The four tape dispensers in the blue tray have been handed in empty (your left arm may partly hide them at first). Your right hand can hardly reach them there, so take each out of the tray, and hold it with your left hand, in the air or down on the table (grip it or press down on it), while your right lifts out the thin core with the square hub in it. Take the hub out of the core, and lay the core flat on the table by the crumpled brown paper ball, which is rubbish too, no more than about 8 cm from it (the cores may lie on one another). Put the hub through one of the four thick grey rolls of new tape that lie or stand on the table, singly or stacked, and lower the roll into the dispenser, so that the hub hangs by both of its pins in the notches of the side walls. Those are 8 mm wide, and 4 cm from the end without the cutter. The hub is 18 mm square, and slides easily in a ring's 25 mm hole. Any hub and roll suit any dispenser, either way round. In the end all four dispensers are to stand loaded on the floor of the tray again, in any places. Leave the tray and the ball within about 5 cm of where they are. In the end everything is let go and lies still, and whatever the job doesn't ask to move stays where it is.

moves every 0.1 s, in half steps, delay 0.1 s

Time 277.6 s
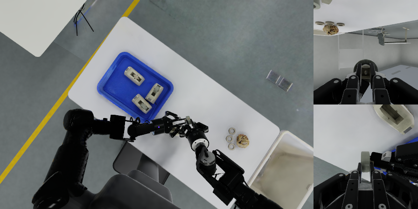C588 R541711232489586550598501519019e584618172 L538713235594526520520500402017e433656233

L504498500
L504498500
hold
hold
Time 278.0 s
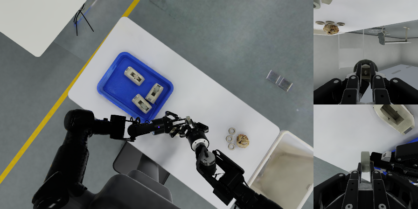C588 R541711232489586550598501519019e584618172 L538713235595526520520500402017e433656233

hold
hold
hold
L500498500500500500514
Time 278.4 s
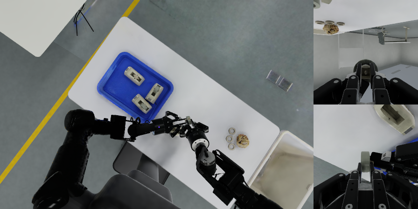C588 R541711232490586550598501519019e584618172 L539713235595525520520500402017e433656233

L500498500500500500511
L500498500500500500508
R497496505
R497496505
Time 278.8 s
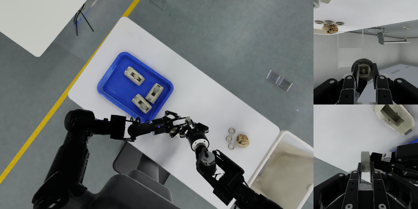C588 R541712231490586550598501519019e584618172 L539713235595525520521500402026e433656233

R497496505
R497498505
R497498505
R498498503
R498498503
L489498496
L478500494
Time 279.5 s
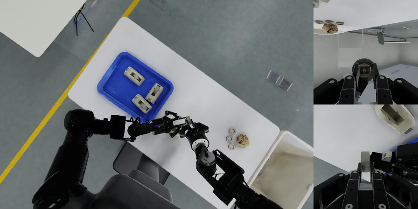C588 R541712232489586550598501519019e584618172 L538712235595525520521500402026e433656233

L474510494498500511500
L470520492497498521500
R504502498 L475522492497498521500
R508502498e500490504 L480522495496498519500
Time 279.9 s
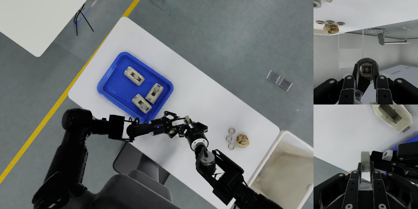C588 R540711232488585551598502520019e584618172 L537712235594527520520500402026e432656234

R511502497e500490504 L484518500497498512500
R511502497 L487516502499498509500
R509500501 L489514503499500506485
R506498501 L490512501499500506485
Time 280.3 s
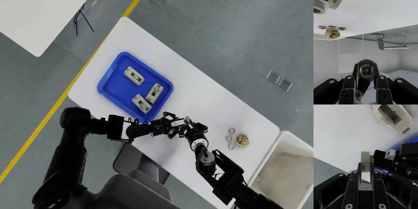C588 R540712232489586550598502520019e584617173 L536713234593532520521500402022e431655235

L492510502500500504490
L495506501
L497504501
hold
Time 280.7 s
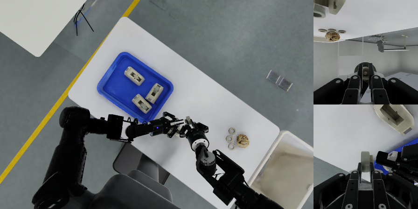C588 R541711232489586550598501519019e584617173 L535714234592534520521500402012e430654235

hold
L511500502
L520500505
L529500506
L537498504
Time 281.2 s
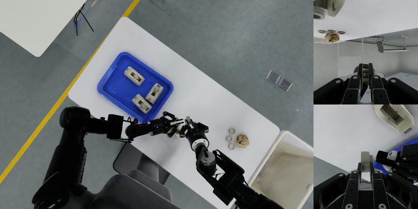C588 R541711232489586550598501520019e584616173 L535715235592535520521501402012e431654235

L532496505
Re496492507 L526496504e525500505
Re496492507 L519496504e518498506
R499504497 L513496501
